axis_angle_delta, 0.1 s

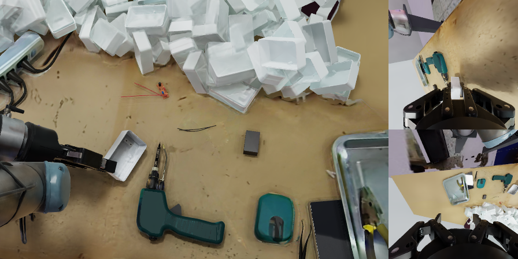R 375 -312 403, 46 1 -89, -1 100 1, 88. L 413 273 42, 19 -73 -65, 18 68 -71, 28. Camera 106 26 897, 44 10 -89, 23 -97 0

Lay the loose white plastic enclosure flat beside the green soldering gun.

right gripper: 8.8
left position: 0.3 0.9 0.0; rotation: 0.84 -0.51 0.20 0.1; gripper: 6.4
